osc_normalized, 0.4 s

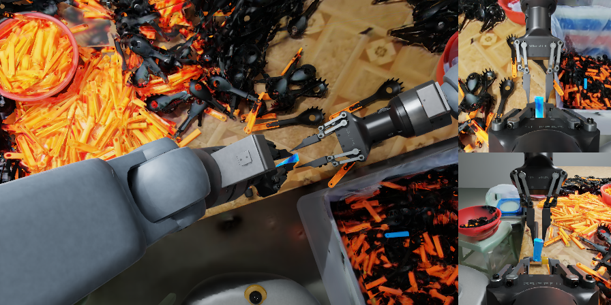R 505 -44 111, -30 83 -48, 94 34 0, 30. L 497 -25 138, 22 -60 -77, -94 -34 0, 13. Camera 407 82 736, 17 0 -99, 1 -100 0

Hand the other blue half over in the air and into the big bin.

[-0.050, 0.112, -0.054, 0.000, 0.000, 0.000, 0.42, 0.000, 0.000, 0.000, 0.000, 0.000, 0.000, 1.00]
